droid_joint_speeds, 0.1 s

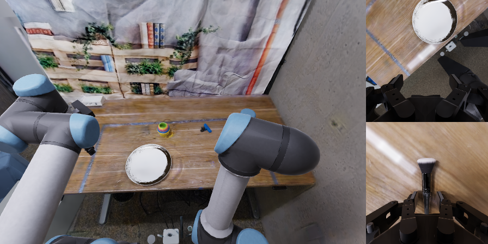R joints -207 -69 118 -139 -90 -65, 516 -358 28, 0 0 -100, 63 -78 0, 36. L joints -188 -115 105 -82 -91 34, 333 332 384, 3 -3 -100, -67 -74 0, 85. Camera -59 -22 940, 66 -2 -75, -5 -100 -1

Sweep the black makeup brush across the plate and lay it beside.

[0.00, 0.02, 0.01, -0.02, 0.00, 0.00, 0.58, 0.08, 0.03, -0.06, 0.04, 0.00, 0.08, 0.00]
